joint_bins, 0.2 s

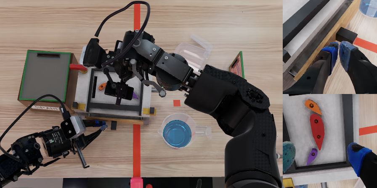R joints 57 11 -71 75 53 20 -76, 311 41 161, 9 24 -97, 98 -20 4, 59. L joints -8 -48 61 72 -17 -22 -36, 210 81 83, 39 -86 -34, -91 -42 1, 3. Camera 44 -13 896, 29 0 -96, -1 -100 0

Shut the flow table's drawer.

128 128 128 128 128 128 128 161 127 129 128 127 128 127 128 8
